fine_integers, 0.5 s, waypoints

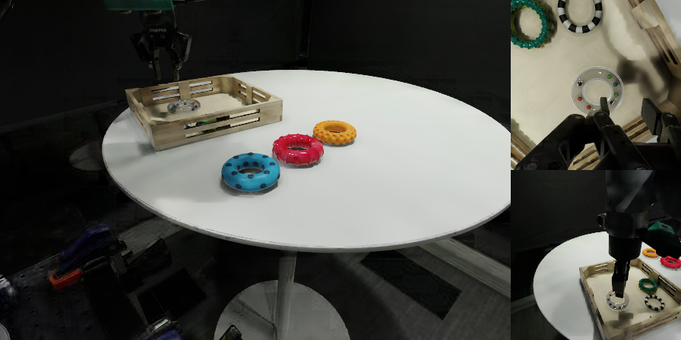R 484 371 95, 0 0 -100, -64 77 0, 42. Camera 166 -323 274, 55 65 -53, 75 -66 -2
48422,37075,9461,-10758,29511,44,4203

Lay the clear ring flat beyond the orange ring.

49334,38770,6917,-10758,29559,16,4248
